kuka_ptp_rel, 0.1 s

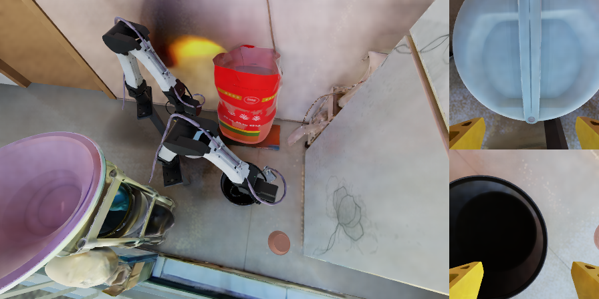R joints -36 121 68 -26 -16 -57, 288 -471 255, 33 4 -94, 13 -99 0, 73. L joints -37 108 40 -24 1 -89, 151 6 247, -2 2 -100, 61 -79 -3, 73. Camera 103 -595 1050, 17 41 -90, 88 -47 -5

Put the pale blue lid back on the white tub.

R: GRIP(73.3)
L: PTP_REL {A1 0.07, A2 -0.16, A3 -0.07, A4 -0.04, A5 0.00, A6 0.07}
L: GRIP(73.2)
